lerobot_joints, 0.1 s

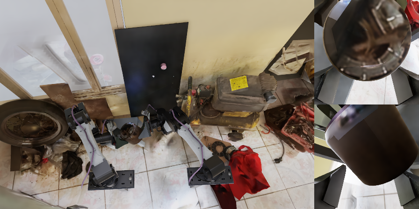R joints 27 191 103 71 -78 39, 294 116 228, -28 96 -6, 55 11 -83, 87. L joints 28 173 82 -40 71 111, 282 214 231, 26 -93 -24, -86 -34 37, 87. Camera -112 34 1413, 46 -3 -89, -4 -100 1
{"right_j1.pos": 27.3, "right_j2.pos": 191.3, "right_j3.pos": 103.0, "right_j4.pos": 70.8, "right_j5.pos": -78.2, "right_j6.pos": 38.9, "right_grip.pos": 100, "left_j1.pos": 28.2, "left_j2.pos": 173.3, "left_j3.pos": 82.0, "left_j4.pos": -40.4, "left_j5.pos": 71.2, "left_j6.pos": 110.8, "left_grip.pos": 100}

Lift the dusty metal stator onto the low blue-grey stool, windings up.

{"right_j1.pos": 30.9, "right_j2.pos": 192.9, "right_j3.pos": 111.7, "right_j4.pos": 78.3, "right_j5.pos": -82.8, "right_j6.pos": 40.2, "right_grip.pos": 100, "left_j1.pos": 27.4, "left_j2.pos": 174.2, "left_j3.pos": 88.2, "left_j4.pos": -54.1, "left_j5.pos": 79.6, "left_j6.pos": 113.1, "left_grip.pos": 100}
